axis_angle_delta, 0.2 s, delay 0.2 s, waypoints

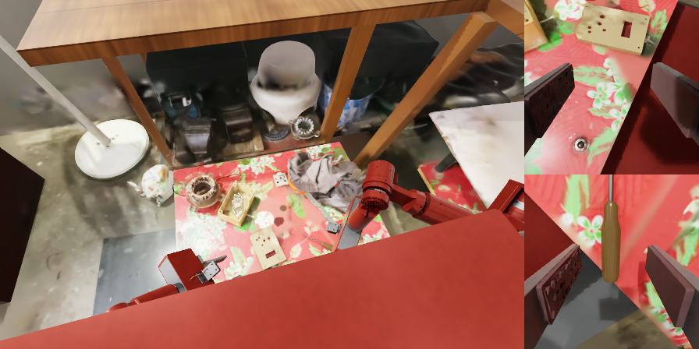R 276 -294 51, 0 0 -100, 74 -67 0, 50. L 277 34 100, 29 -60 -75, -91 -42 -1, 60. Base. Head -14 57. Camera 110 -17 806, 52 -13 -84, -25 -97 0

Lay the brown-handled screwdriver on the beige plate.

right position: 0.1 0.0 -2.4; rotation: -0.16 0.00 -0.99 0.9; gripper: 5.0
left position: 0.1 0.0 0.1; rotation: 0.84 -0.44 -0.32 0.2; gripper: 6.0
base: 0.0 0.0 0.0
head: 0.1 0.0
